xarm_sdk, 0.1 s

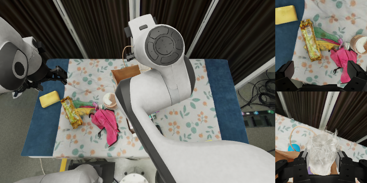R 484 -12 384, 57 13 -81, 37 -92 12, 40. L 363 337 311, 0 0 -100, 34 -94 0, 85. Camera 115 -19 878, 38 3 -92, 5 -100 -1
right.set_servo_cartesian([484.1, -12.1, 384.3, 171.8, -34.6, 26.8])
right.set_gripper_position(395)
left.set_servo_cartesian([362.5, 336.5, 310.9, 180.0, 0.3, 19.9])
left.set_gripper_position(849)

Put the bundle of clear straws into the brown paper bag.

right.set_servo_cartesian([482.2, -17.0, 331.5, 170.9, -34.0, 26.4])
right.set_gripper_position(250)
left.set_servo_cartesian([362.7, 336.6, 311.0, 180.0, 0.2, 19.8])
left.set_gripper_position(850)
